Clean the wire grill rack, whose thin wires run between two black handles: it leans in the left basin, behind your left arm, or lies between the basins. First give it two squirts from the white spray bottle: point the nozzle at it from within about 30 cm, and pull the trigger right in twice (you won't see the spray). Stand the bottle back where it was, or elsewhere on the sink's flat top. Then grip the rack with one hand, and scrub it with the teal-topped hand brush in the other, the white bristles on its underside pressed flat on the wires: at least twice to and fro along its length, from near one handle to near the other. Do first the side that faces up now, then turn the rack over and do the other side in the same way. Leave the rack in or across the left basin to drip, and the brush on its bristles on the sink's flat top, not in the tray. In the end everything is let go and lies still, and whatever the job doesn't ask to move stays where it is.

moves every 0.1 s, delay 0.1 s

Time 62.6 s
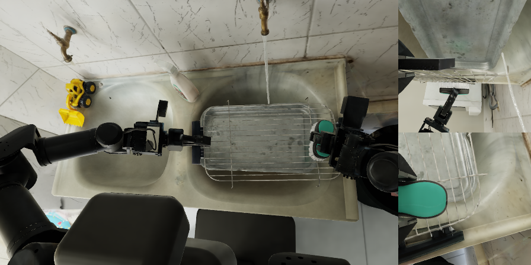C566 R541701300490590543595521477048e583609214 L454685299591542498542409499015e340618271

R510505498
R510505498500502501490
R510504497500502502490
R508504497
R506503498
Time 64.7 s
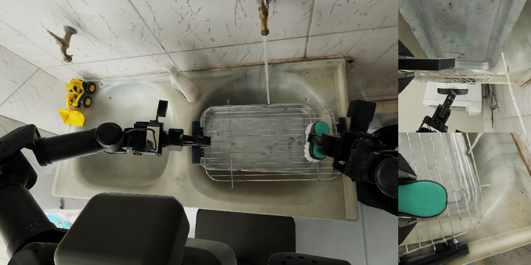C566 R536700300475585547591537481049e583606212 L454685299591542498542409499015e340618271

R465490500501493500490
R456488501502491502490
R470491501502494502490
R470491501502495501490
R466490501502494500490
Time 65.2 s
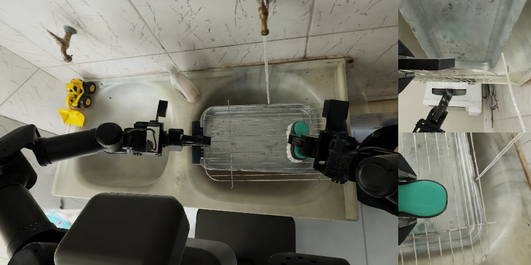C566 R522696300471584546592537490049e583611215 L454685299591542498542409499015e340618271

R457488501503491502490
R470491501502494501490
R471491500501494501490
R465489500502493501490
R458487501502492502490
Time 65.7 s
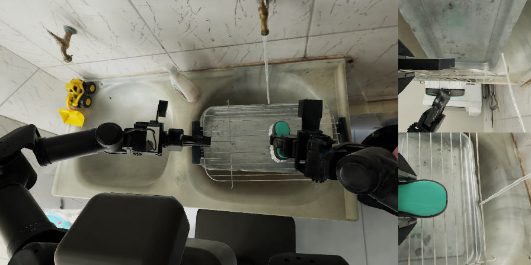C566 R508692300468583545593536500049e582618219 L454685299591542498542409499015e340618271

R471490501502494501490
R471490501502494501490e493522510
R467489501502494500490e490527514
R459487501502493502490
R471490500502494502490
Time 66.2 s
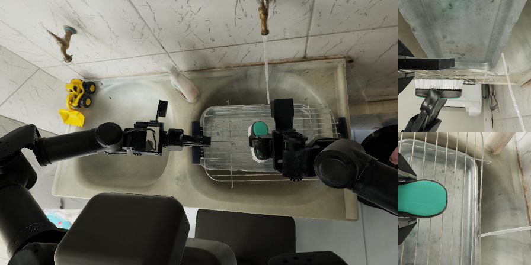C566 R492688300463582543593536510049e578629226 L454686299591542498542409499015e340618271

R471490501502494502490
R467490501502494500490
R460488501502493501490
R472490500502494501490
R473492500503495497490
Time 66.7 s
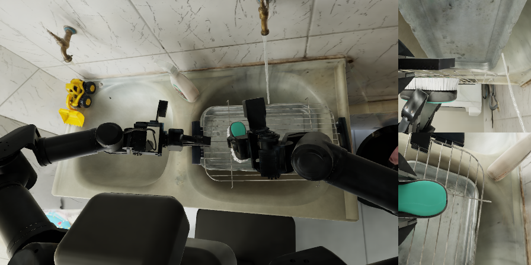C566 R477684300458581542591536520049e571638235 L454686299591542498542409499015e340618271

R469492501504495493490
R464490500503493495490
R493497500501498499490
R521505500499504502490e513495481
R538510500498507501490e521489470
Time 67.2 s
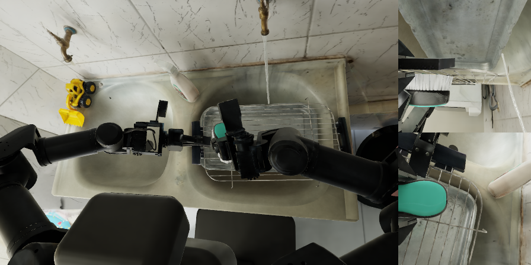C566 R468682300461582542592530526049e564643242 L454686299591542498542409499015e340618271

R526507500498505500490
R526507500499505500490
R531509500499506500490
R540512500498507499490
R526508499499505499490
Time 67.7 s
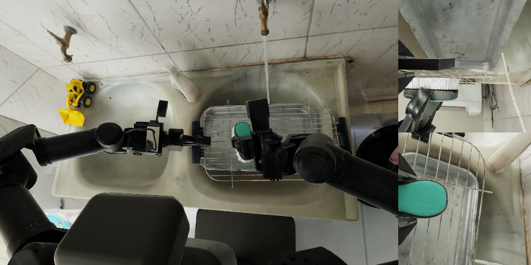C566 R483686300464582543593533516049e573637231 L454685299591542498542409499015e340618271

R527508500499505498490
R531509499498506500490
R539511500498507499490
R527508500499505499490
R526508500499505496490
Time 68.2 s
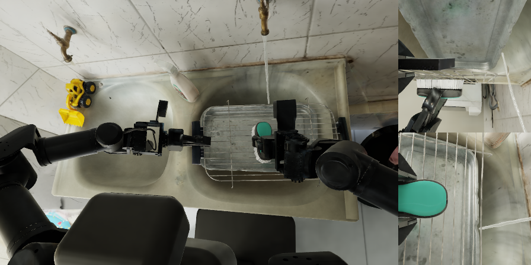C566 R498690300468584545594533506049e579628223 L454685299591542498542409499015e340618271

R531510500498506495490
R538512500498507494490
R525508499499505496490
R525507499498504493490
R531508499497505490490
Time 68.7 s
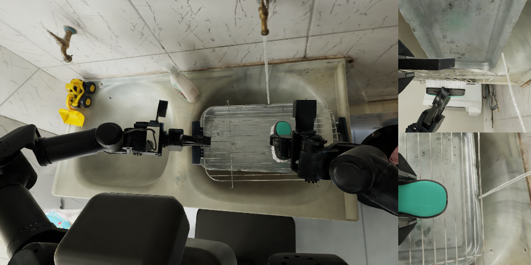C566 R511694300479587545597526497049e581621219 L454685299591542498542409499015e340618271

R538509500497507489490
R537509500498507493490
R536510499498507498490
R536510499498507499490
R527507499498505499490
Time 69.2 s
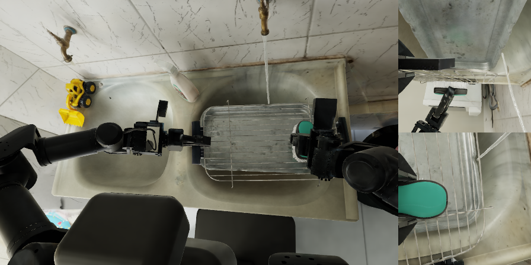C566 R529698300493590543598515485049e582616217 L454685299591542498542409499015e340618271

R521506499499504502490
R519506500500503504490
R521507499500504503490
R517505499500503503490
R513504499500502502490
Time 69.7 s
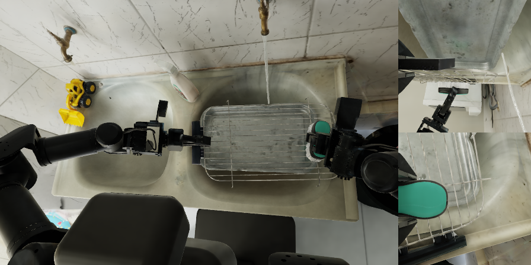C566 R538702300491590543596520478049e583611214 L454685299591542498542409499015e340618271

R511504499500502501490
R508503500500502502490
R508503499
R509503499500502501490
R508503499500502502490
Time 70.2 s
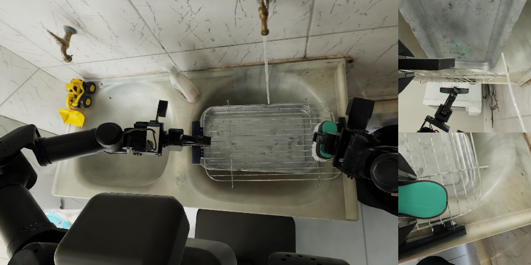C566 R543703300489589543594523475049e583608214 L454685299591542498542409499015e340618271

R506503499
R503502499
hold
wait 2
R499499498502500507490
R497498498504500515490
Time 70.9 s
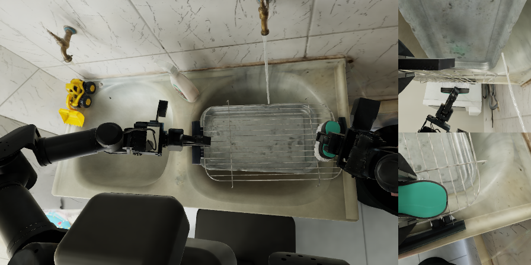C566 R544703300486588545593527475049e583607213 L454685299591542498542409499015e340618271

R486496497502497509490
R473493498501495501490
R460489500502492501490
R469491502502494502490
R470491502502495501490
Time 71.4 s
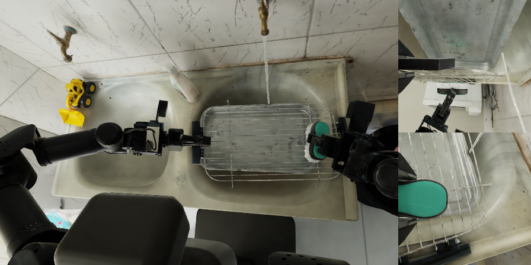C566 R536701299476585546591536481049e583606213 L454685299591542498542409499015e340618271

R464489501502493501490
R457487501502492502490
R471491502502494501490
R470490502502494502490
R465489501502493501490
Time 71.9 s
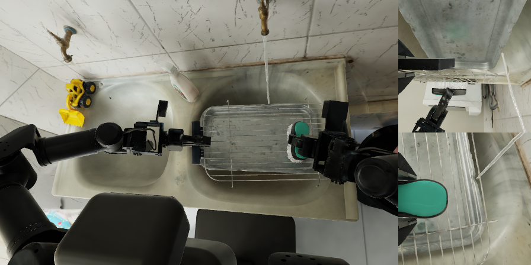C566 R522697300472584546593537490049e583612215 L454685299591542498542409499015e340618271

R457487501502492501490
R470490501502495501490
R469490502502494502490
R466489502502493501490
R458486502503492502490
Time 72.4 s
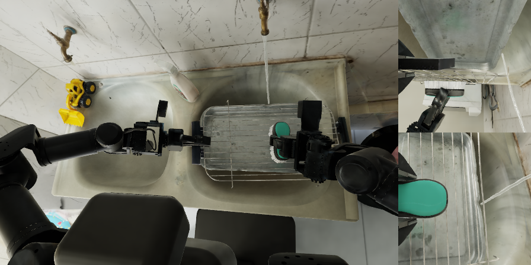C566 R507693300468584544593536500049e581620219 L454686299591542498542409499015e340618271

R471489501502495502490
R471490502502495501490e491524509
R467489502502493500490e488529513
R459486502503492502490
R472490501502495502490
